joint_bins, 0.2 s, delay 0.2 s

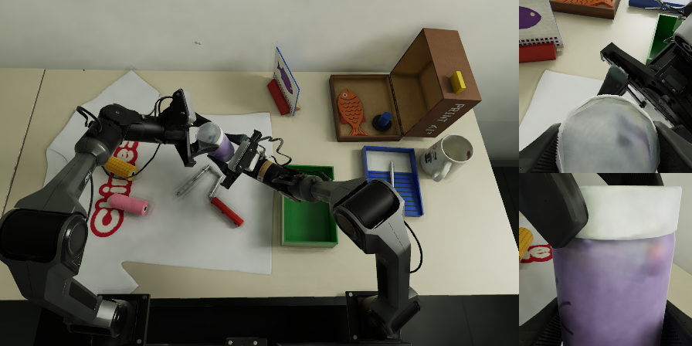R joints 36 121 -60 -26 -53 1, 395 73 116, 55 82 -16, 83 -52 18, 62. L joints -6 104 -74 -62 57 102, 392 92 185, 23 -76 -60, -96 -27 -2, 62. Camera 2 -1 874, 39 -3 -92, -2 -100 3

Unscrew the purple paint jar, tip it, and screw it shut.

128 128 128 129 127 128 230 128 129 127 129 129 126 121
